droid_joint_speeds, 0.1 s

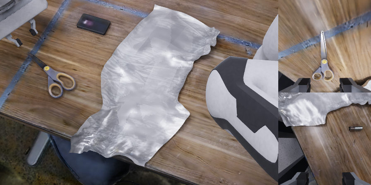R joints 11 -12 7 -146 2 134 -4, 418 -120 257, 0 0 -100, 91 -42 0, 45. L joints 24 34 7 -104 -23 110 25, 501 487 109, -21 -47 -86, 90 -43 2, 38. Camera 51 -12 889, 44 16 -88, 34 -94 0

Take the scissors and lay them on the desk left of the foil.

[0.00, 0.00, 0.00, 0.00, 0.00, 0.00, 0.00, 0.43, 0.00, 0.01, 0.00, 0.01, 0.00, -0.01, -0.01, 0.49]
